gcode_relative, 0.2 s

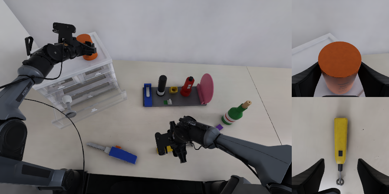R 163 -122 63, 0 -1 -100, 97 23 0, 59. L 509 298 300, 87 -8 -48, -10 -100 -1, 64. Camera 3 -2 709, 53 3 -85, 7 -100 1

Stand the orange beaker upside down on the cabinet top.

T1 G91 G1 X0.0 Y0.0 Z0.0 A0.0 B0.0 C0.0 S58.3
T2 G91 G1 X-0.2 Y0.8 Z0.6 A0.1 B-0.1 C-0.2 S76.7
